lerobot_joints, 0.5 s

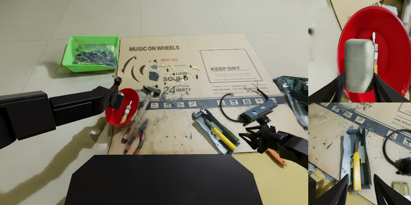R joints 19 44 3 -86 -29 30 19, 402 -369 173, 56 36 -75, 54 -84 1, 43. L joints 44 -35 -87 80 64 35 -42, 568 222 159, 36 4 -93, -30 -94 -16, 46. Torso joints 327. Base. Camera 218 25 757, 50 0 -86, 0 -100 -1
{"right_j1.pos": 18.9, "right_j2.pos": 44.2, "right_j3.pos": 3.3, "right_j4.pos": -85.5, "right_j5.pos": -28.8, "right_j6.pos": 30.1, "right_j7.pos": 19.4, "right_grip.pos": 43, "left_j1.pos": 44.3, "left_j2.pos": -35.2, "left_j3.pos": -87.3, "left_j4.pos": 79.9, "left_j5.pos": 64.1, "left_j6.pos": 35.1, "left_j7.pos": -42.1, "left_grip.pos": 46, "t1.pos": 326.7, "forward.pos": 0.0, "left.pos": 0.0, "turn_left.pos": 0.0}

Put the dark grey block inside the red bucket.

{"right_j1.pos": 18.9, "right_j2.pos": 44.2, "right_j3.pos": 3.3, "right_j4.pos": -85.5, "right_j5.pos": -28.8, "right_j6.pos": 30.1, "right_j7.pos": 19.4, "right_grip.pos": 44, "left_j1.pos": 47.4, "left_j2.pos": -32.3, "left_j3.pos": -89.4, "left_j4.pos": 73.6, "left_j5.pos": 64.5, "left_j6.pos": 29.8, "left_j7.pos": -47.7, "left_grip.pos": 34, "t1.pos": 326.7, "forward.pos": 0.0, "left.pos": 0.0, "turn_left.pos": 0.1}
